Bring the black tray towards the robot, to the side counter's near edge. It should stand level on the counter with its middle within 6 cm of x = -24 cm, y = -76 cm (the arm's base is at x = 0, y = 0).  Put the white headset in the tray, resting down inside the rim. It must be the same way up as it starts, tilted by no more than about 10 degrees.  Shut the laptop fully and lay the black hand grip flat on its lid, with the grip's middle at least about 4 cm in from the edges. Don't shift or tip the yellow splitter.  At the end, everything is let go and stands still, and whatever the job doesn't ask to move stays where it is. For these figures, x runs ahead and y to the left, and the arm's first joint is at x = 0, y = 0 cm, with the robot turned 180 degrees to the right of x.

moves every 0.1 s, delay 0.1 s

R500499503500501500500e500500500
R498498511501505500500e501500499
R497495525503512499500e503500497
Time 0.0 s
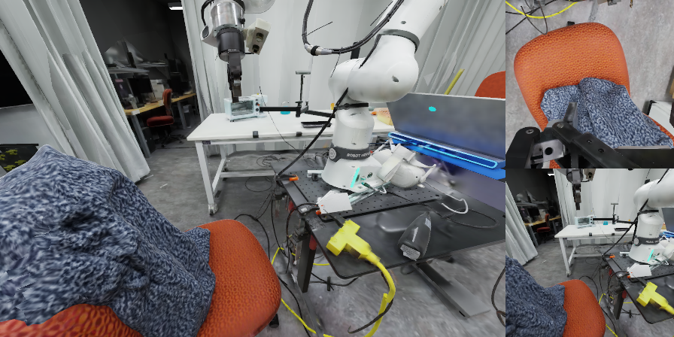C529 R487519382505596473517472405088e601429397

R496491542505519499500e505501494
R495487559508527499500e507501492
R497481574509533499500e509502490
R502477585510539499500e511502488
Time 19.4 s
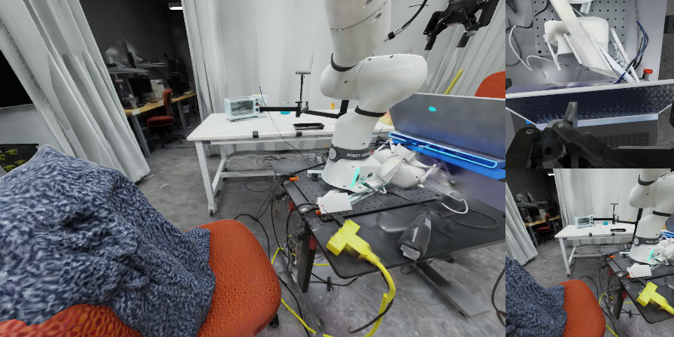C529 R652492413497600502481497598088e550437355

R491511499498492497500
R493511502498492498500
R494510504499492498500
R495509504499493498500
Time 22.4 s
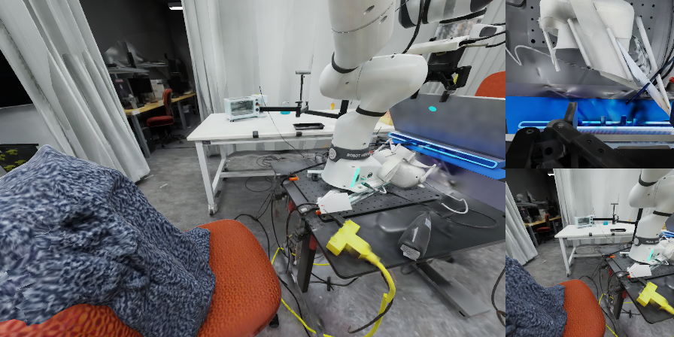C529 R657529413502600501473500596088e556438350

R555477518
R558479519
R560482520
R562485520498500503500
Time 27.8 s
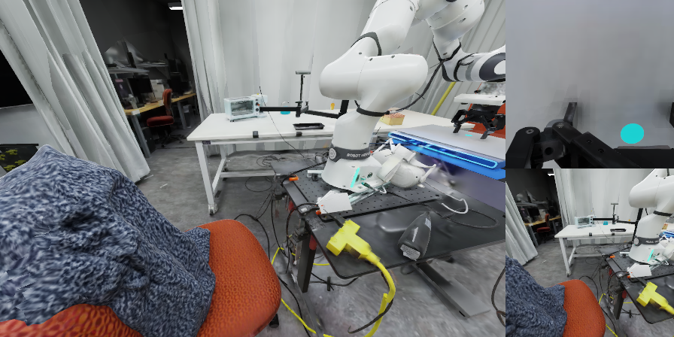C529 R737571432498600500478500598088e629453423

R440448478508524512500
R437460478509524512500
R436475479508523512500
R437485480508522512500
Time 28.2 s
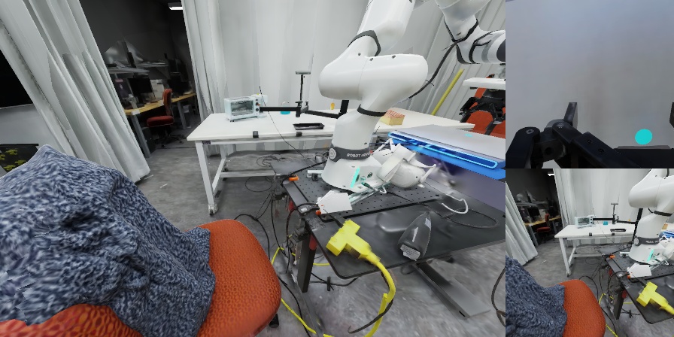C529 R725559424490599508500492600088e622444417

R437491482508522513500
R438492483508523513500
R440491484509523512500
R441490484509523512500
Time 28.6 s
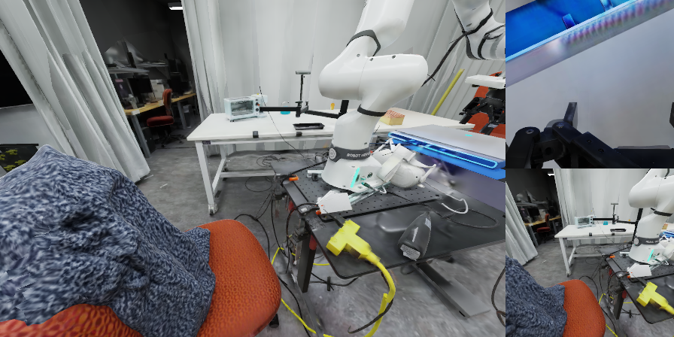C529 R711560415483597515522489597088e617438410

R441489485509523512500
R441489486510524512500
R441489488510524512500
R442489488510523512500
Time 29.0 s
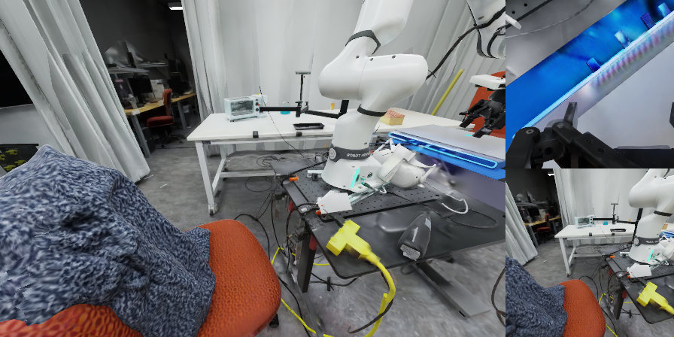C529 R700560408478595523540487591088e612434403

R442489489510523512500
R443489489511523512500
R444489488511523512500
R444489487510523511500
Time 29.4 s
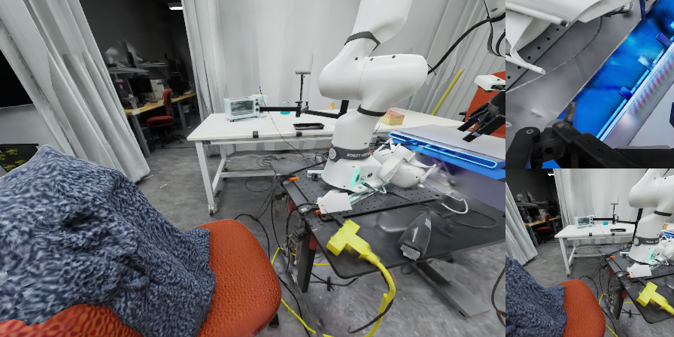C529 R686560400476590535562487577088e605430393

R444489487510523511500
R445489487510522511500
R446492488510522511500
R447494488509521510500
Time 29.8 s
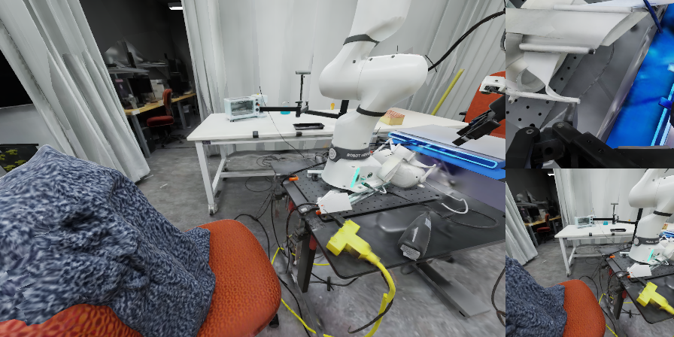C529 R672561392476585546579489561088e598427382

R448499489509520510500
R450502491509520510500
R452506492508520509500e458504455
R456509494507518509500e461505458
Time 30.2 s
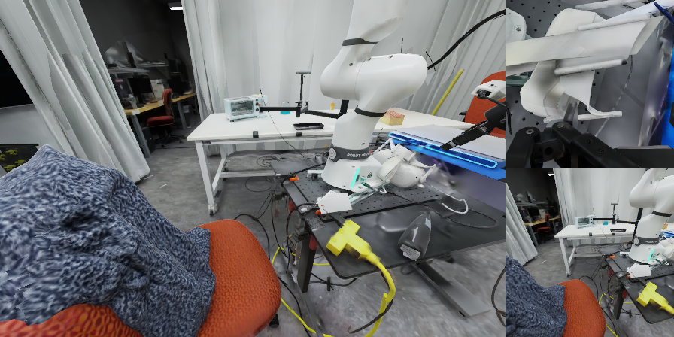C529 R660563386478580555589493546088e591427374

R462508498506515507500
R470507504506513506500
R480503509505509504500
R483503508504507504500e478506475
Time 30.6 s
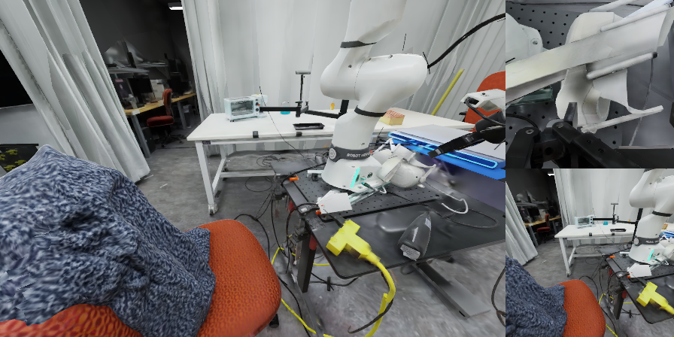C529 R650566381482576562595497532088e585427367

R485504506503506504500e480506476
R486504506503506504500
R488503509503505503500
R489503510503505503500
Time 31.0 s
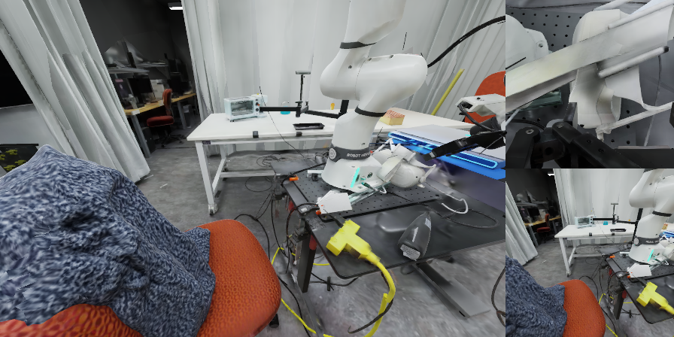C529 R646569380484575564597499526088e583428364

R489503509503504503500
R489503509503504503500
R490503508503504503500e486506482
R492502509502503503500e486506482
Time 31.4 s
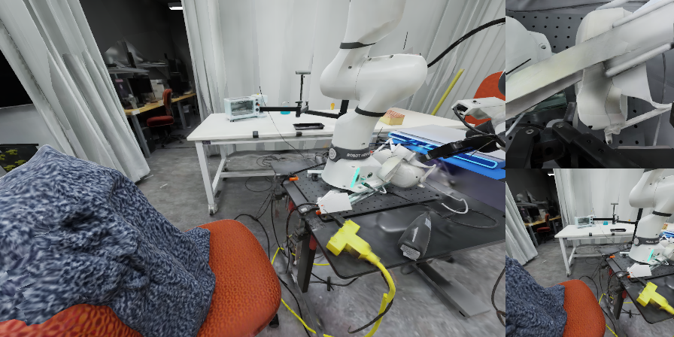C529 R644570379485574565597500522088e582428363

R494500511502502502500
R497498512502501502500
R497497513502501502500
R497498512502501502500
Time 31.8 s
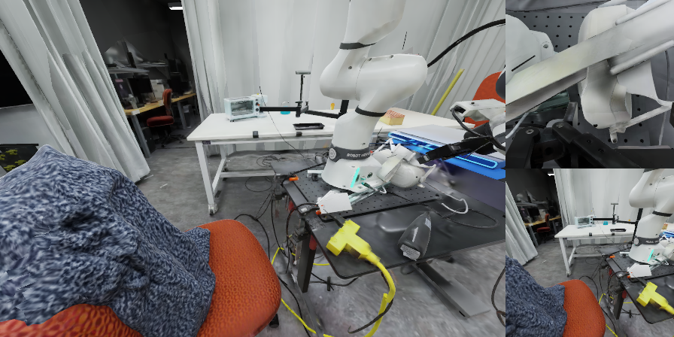C529 R643571379485574565598500522088e581429361

R497498511
R498498510
R499498507
R500499504
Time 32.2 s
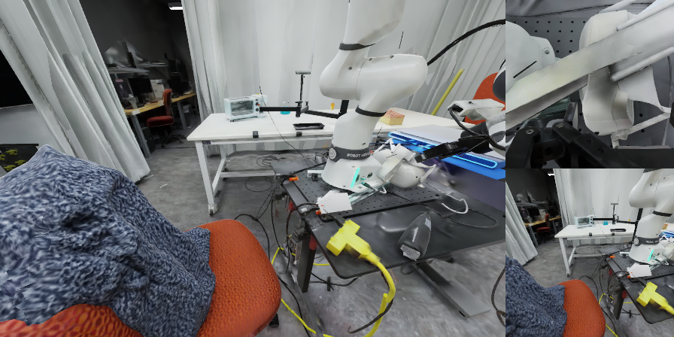C529 R642570381484573566598502522088e579429360

hold
hold
hold
R500501498
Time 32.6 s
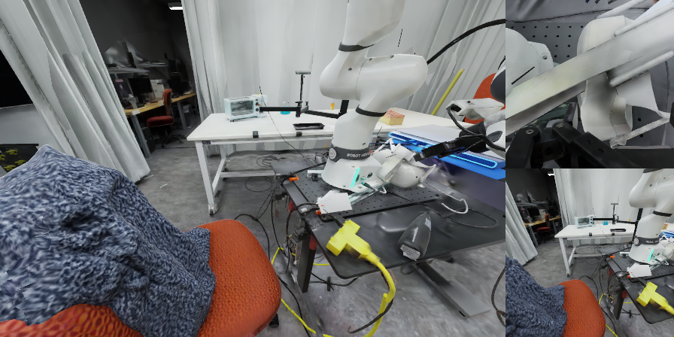C529 R642570382485572567598501521088e578430358

R500501498
R500501498
R499501498
R499501498
R499501498
R499501498
R500500498
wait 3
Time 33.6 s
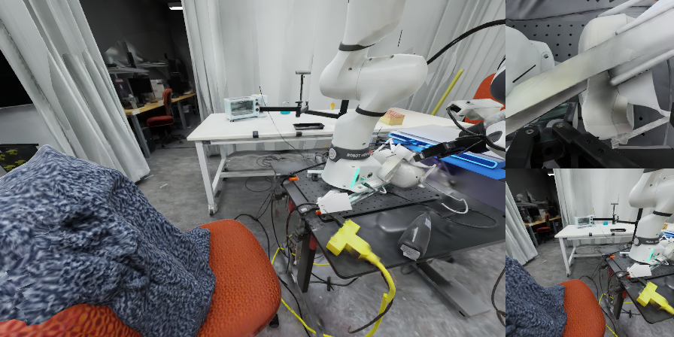C529 R642570382485573567598502521088e578430358

hold
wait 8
R496508511493500499500
R493516523485500498500
R491524528486500498500
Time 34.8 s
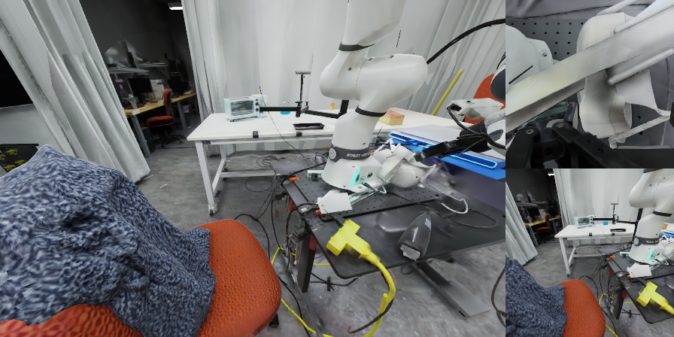C529 R643571383484577562598503521088e578430359

R489527530491500498500e502501496
R490527525496501498500e514502494
R493526522
R494524519
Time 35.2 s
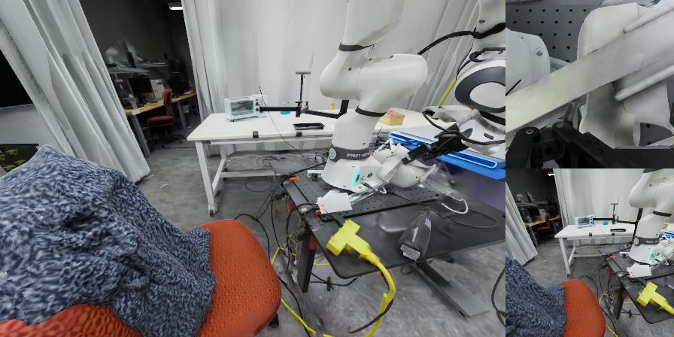C529 R640579391485582556598504522088e581429361

R494523515
R494521510
R494519507
R495514504e518501505
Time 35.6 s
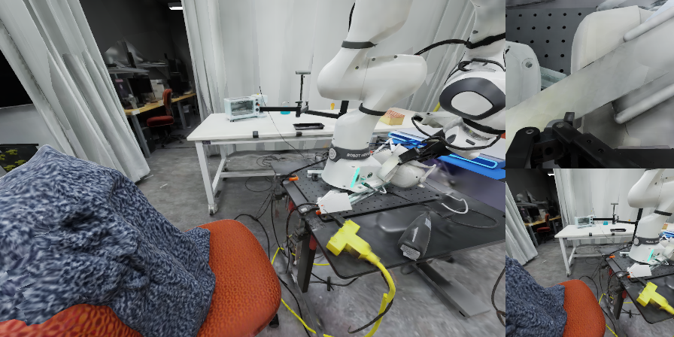C529 R640584395485582556598504521088e588430361

R496509502e511500504
R496506500500500498460
R497505498500500498460
R498504499500500498460
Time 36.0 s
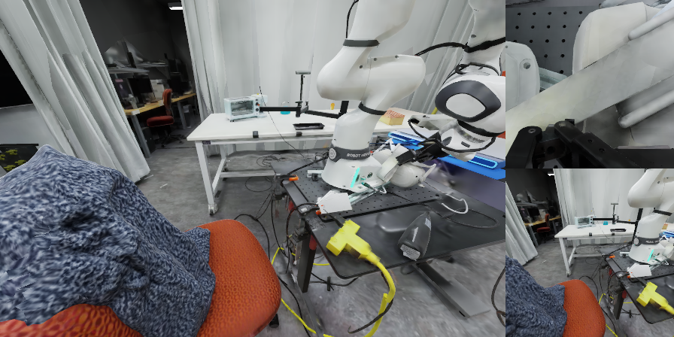C529 R639585396484582556598505521076e591430362

R498504500500500498460
R498504500500499498460
R498504500500499498460
R498504500500499498460
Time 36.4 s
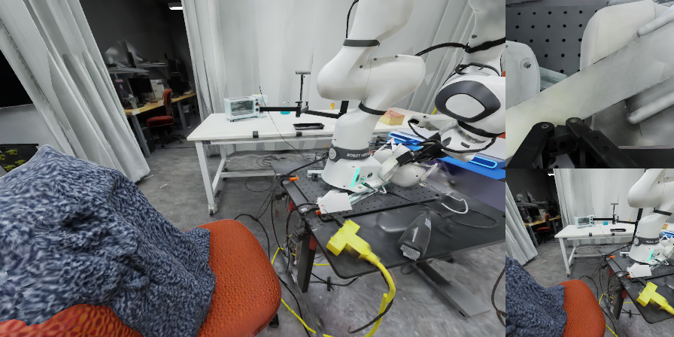C529 R639585396485581556598504521072e591430362

R498504500
R499503499
R499503499
R499503499
R501479501
R504455502
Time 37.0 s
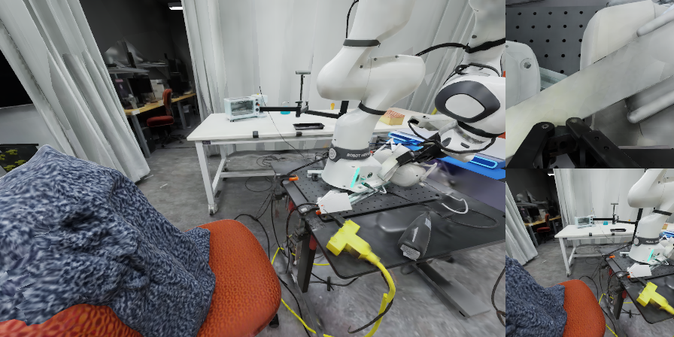C529 R639585396485581556598504521072e589429362

R508433509500496499490e402507481
R511414515501495499490e387515472
R514422513502498498490e397519466
R523418519502497495490e411524463
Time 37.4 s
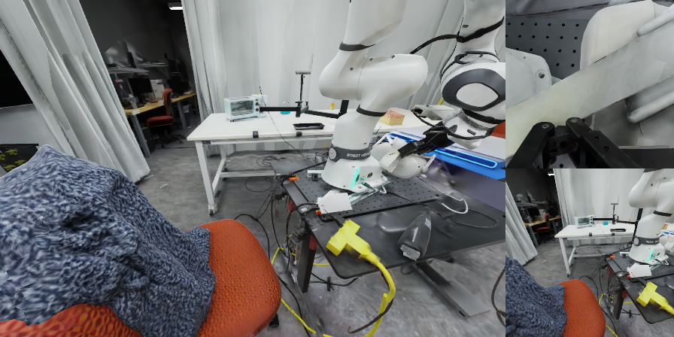C529 R639573399478582552595507529072e577430360

R524419526503494495490
R522420538503488498490
R521423544501484499490
R522426546500482500490e512507480
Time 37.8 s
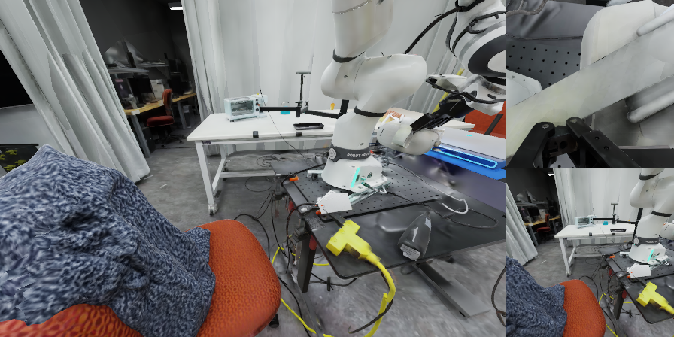C529 R647552408477582552592502538072e564433354

R522427548500481501490e526501488
R522427548500481502490
R523426547501482502490
R520438537500485502490
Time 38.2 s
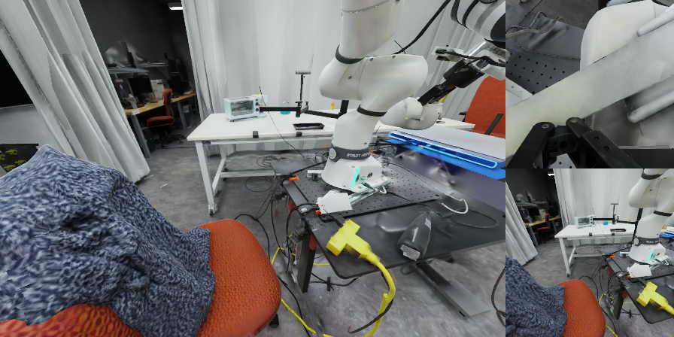C529 R653533422467582546582501557072e570433352

R517451528499489503490
R511469515499493503490
R506480507499497503490
R503486502
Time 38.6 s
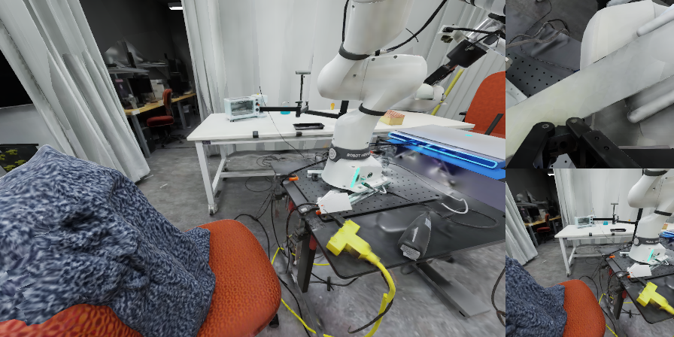C529 R657524429463583542577502564072e576431354

R501487500
R500487501
R500487501
R501488501
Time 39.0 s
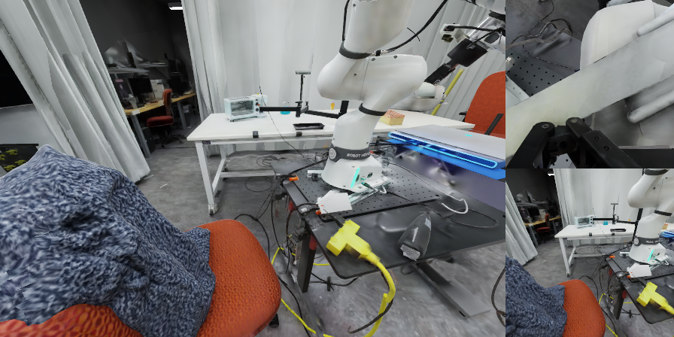C529 R657523429462582542576503565072e577431356

R501492501
R500496500
hold
hold
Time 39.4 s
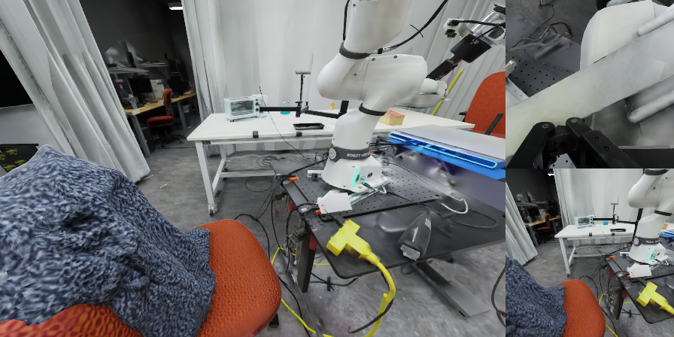C529 R657521429461582542576503565072e577431356

hold
R500501501500499499490e500500500
R502501502500498498490e502499502
R505501504500495496490e505498505
R510500506500491494490e508496509
R516500509500487491490e513494515
R522500511499483489490e517492521
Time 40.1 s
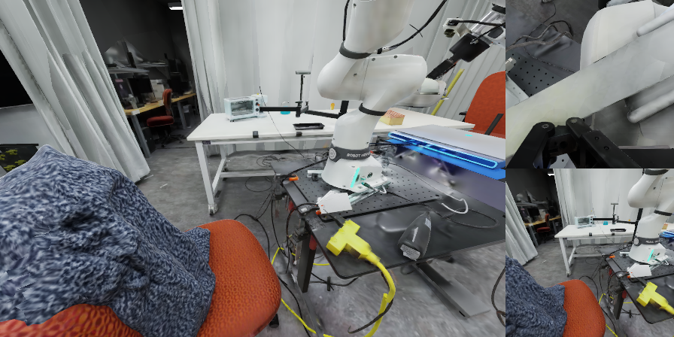C529 R658520431461583541572499569072e579430357

R527501514498479487490e521491527
R531502517497476485490e523490533
R534502520496472483490e524490538
R536502524496469481490e524491543
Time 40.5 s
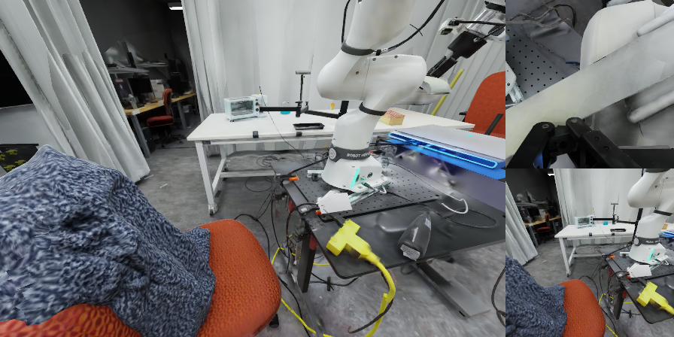C529 R663518436463587534555491583072e583428364

R538501529495466480490e524492547
R540501535495462479490e523493551
R540500540495459478490e522495555
R540499547495456478490e520497559
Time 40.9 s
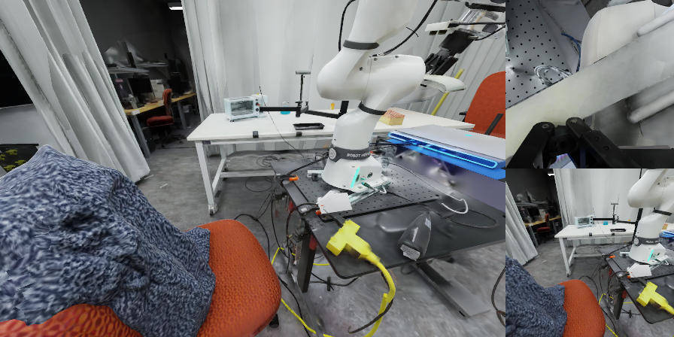C529 R669517446468592522525486596072e589427374

R538499552494453478490e517500563
R535498559493451478490e514503566
R532498565493448478490e510506568
R527499571492446479490e507509569
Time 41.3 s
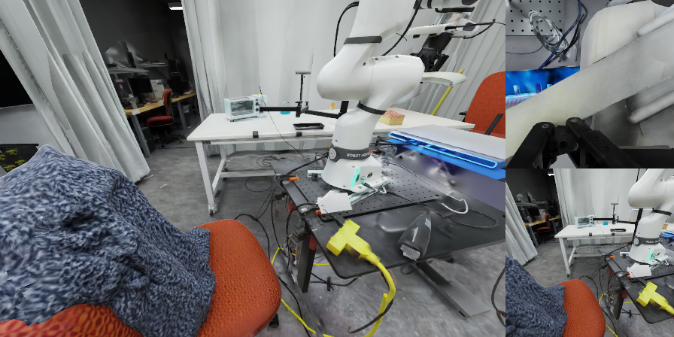C529 R675515466481598505469489594072e593427392

R523500575492445480490e504513570
R518500579491443481490e500516570
R512499584490442481490e494520570
R505498589489440480490e489523569
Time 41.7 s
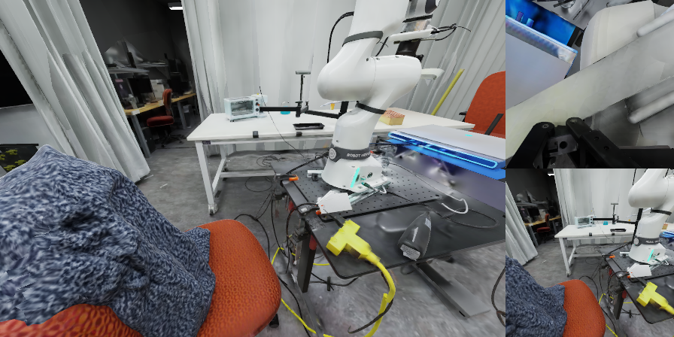C529 R674516491496600494422501563072e593430410

R498500591488440481490e484526567
R490502592488441482490e481529564
R483503591487441482490e478531560
R476504590487442482490e475533556
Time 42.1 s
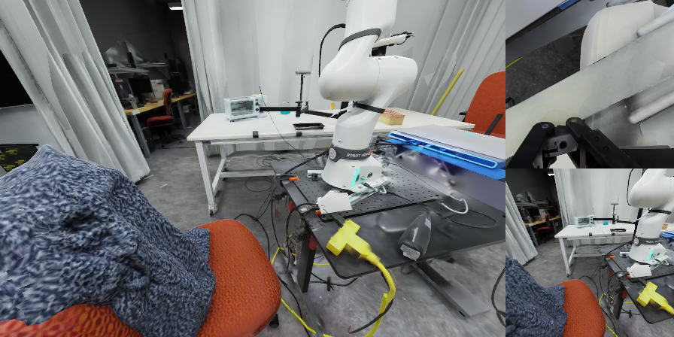C529 R663517519515598488402516507072e587436427

R470506588486443483490e473535551
R464507585486444483490e472536547
R461508581486446484490e472537543
R458509576486449484490e472537538
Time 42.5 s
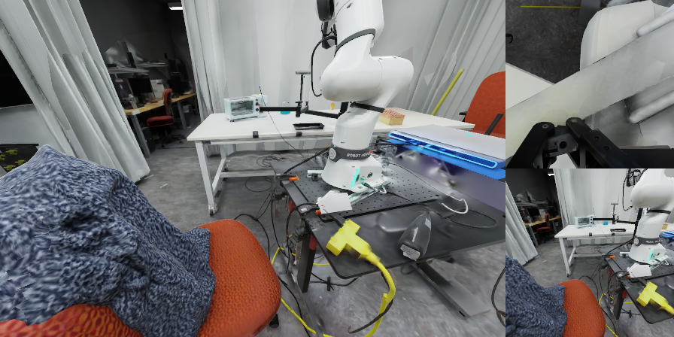C529 R644521545532594489416523451072e578445440

R457509571487451484490e473537534
R457509566488454485490e473536529
R458509560489457485490e475534525
R460508554489460486490e477533522
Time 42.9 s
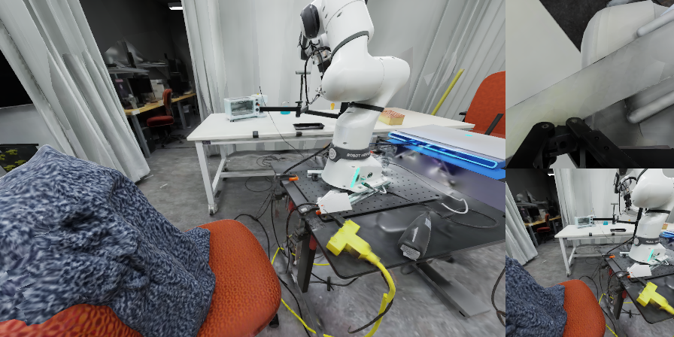C529 R623527563543590495449520416072e569455449

R464507548490464486490e480530518
R469506543492468487490e483527515
R476504537493472488490e486524512
R483501532495476489490e489520510
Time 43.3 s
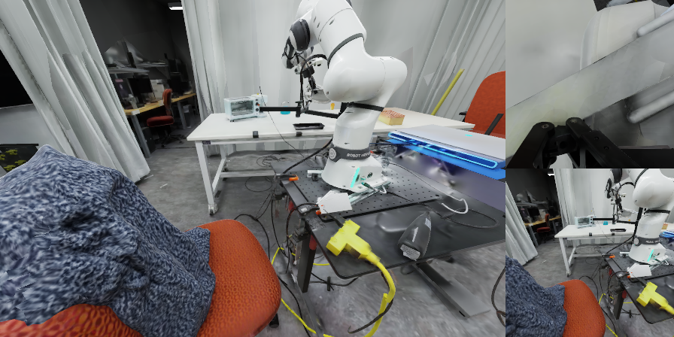C529 R605533573550586500480512403072e562462453

R492498527497481491490e493515508
R502495522499486492490e497510506
R511492517500490493490e501506504
R517490515501493493490
